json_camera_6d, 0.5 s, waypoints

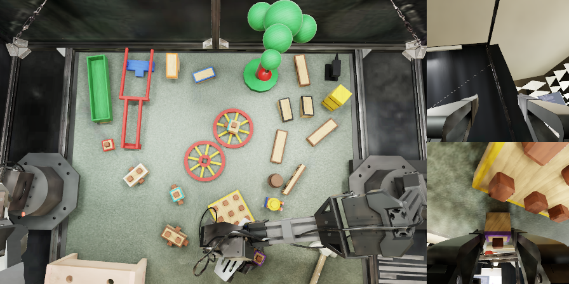R 116 305 795, 56 44 70, 51 -85 13, 31. L -146 131 208, 68 23 -69, -21 97 12, 42. Camera 861, 0 -15 -99
{"right": {"position": [0.116, 0.305, 0.795], "rotation": [-0.654, -0.285, 0.701, 0.508, -0.852, 0.127], "gripper": 0.031}, "left": {"position": [-0.146, 0.131, 0.208], "rotation": [-0.700, -0.068, -0.710, -0.211, 0.971, 0.115], "gripper": 0.042}}

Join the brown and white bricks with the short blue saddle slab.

{"right": {"position": [0.118, 0.307, 0.795], "rotation": [-0.655, -0.283, 0.700, 0.503, -0.855, 0.126], "gripper": 0.044}, "left": {"position": [-0.146, 0.132, 0.208], "rotation": [-0.703, -0.069, -0.708, -0.211, 0.971, 0.115], "gripper": 0.044}}
